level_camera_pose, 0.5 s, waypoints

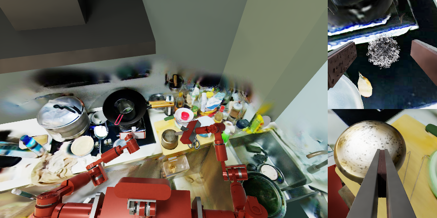R 93 1002 625, -62 71 33, 47 0 88, 0. L -205 1079 673, -2 81 59, 100 0 5, 68. Camera 1135, 0 76 65, 100 0 0
R523751406438571533547500588000 L449770418498581559600500505068

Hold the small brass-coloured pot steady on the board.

R522753406438571533547500588000 L448776421497580559600500505068
